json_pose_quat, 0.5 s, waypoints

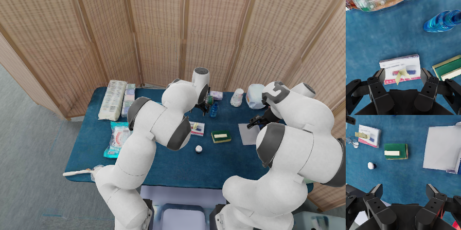R 415 -356 211, -7 40 -91, 15 -90 -41, 84. L 559 -59 130, -4 -3 -100, -28 -96 4, 68. Camera -187 40 1156, 57 4 -82, 7 -100 0
{"right": {"position": [0.415, -0.356, 0.211], "rotation": [0.209, -0.974, -0.083, 0.019], "gripper": 0.084}, "left": {"position": [0.559, -0.059, 0.130], "rotation": [0.019, 0.990, -0.142, -0.017], "gripper": 0.068}}

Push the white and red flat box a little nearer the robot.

{"right": {"position": [0.414, -0.356, 0.211]}, "left": {"position": [0.585, -0.056, 0.068], "rotation": [-0.003, 0.997, -0.071, -0.042]}}
